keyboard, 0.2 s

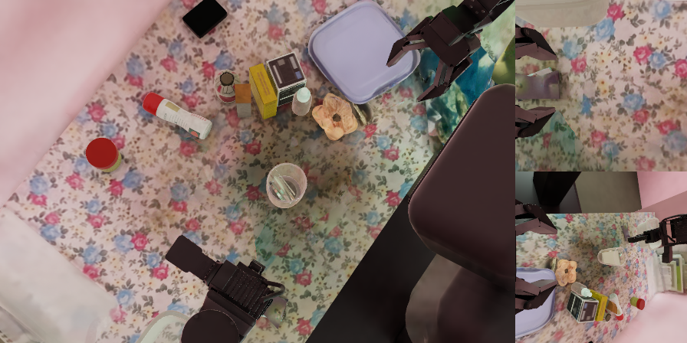R 249 1014 358, -54 72 -43, -62 0 78, 69. L -28 1159 13, 0 100 0, 55 0 84, 70. Camera 1199, 0 98 20, 100 0 0

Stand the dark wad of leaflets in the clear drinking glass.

L> a1 f2 s1
